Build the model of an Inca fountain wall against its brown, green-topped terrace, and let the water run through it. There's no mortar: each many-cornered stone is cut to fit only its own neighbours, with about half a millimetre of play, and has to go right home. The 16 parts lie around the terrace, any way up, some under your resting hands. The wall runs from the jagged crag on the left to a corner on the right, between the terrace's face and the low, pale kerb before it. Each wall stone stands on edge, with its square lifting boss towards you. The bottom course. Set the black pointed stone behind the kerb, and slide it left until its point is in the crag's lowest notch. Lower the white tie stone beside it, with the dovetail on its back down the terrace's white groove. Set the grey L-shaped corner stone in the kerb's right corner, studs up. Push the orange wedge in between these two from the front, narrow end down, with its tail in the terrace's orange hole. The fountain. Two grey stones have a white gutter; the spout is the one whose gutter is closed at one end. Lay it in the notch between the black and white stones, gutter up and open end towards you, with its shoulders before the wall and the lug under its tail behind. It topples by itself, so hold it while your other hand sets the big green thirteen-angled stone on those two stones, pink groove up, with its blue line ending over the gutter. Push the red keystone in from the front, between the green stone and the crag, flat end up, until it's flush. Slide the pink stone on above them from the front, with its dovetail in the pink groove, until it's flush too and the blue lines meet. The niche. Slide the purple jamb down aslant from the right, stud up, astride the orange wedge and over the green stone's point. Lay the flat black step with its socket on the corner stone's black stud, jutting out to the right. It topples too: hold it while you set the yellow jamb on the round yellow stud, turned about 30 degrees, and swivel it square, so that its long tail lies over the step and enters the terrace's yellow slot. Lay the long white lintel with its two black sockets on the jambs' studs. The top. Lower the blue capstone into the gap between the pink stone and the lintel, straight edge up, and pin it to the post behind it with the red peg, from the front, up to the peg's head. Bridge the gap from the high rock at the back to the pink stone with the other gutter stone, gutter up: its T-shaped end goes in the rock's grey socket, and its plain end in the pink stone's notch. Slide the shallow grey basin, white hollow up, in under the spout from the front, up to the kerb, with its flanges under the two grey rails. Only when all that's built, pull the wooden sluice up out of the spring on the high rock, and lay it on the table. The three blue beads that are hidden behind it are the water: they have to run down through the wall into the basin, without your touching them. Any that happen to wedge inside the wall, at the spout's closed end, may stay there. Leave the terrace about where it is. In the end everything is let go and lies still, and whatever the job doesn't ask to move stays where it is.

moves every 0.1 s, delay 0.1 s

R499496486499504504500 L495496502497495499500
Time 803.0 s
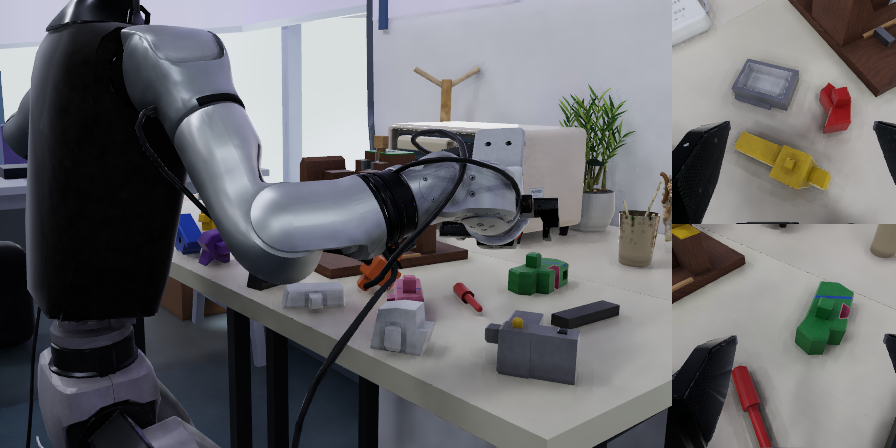C511 R548536440534535587594494466082e490525384 L450531540581558507501510400082e394511495

R498492471499509507500 L490493504494490499500
R498489467499510508500 L490491505493489498500
R500484466500511507500 L490489505492488497500
R500484463500511508500 L489488506491487497500
